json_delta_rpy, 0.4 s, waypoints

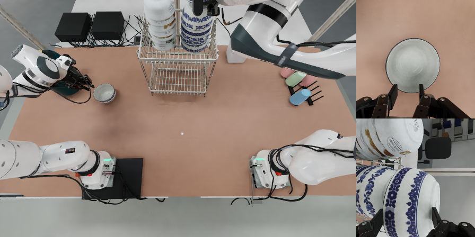R 561 -86 629, 86 17 -49, 48 9 87, 77. L 455 599 175, 13 -24 -96, 33 -90 27, 39. Camera -55 18 936, 36 1 -93, -1 -100 -2

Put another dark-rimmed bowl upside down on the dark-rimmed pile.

{"right": {"position": {"x": 11.1, "y": 9.2, "z": -28.2}, "rotation": {"roll": 0.9, "pitch": -4.0, "yaw": 0.9}, "grip": 0.42}, "left": {"position": {"x": 7.4, "y": 31.5, "z": -38.7}, "rotation": {"roll": 4.2, "pitch": 3.7, "yaw": 0.2}, "grip": 0.45}}
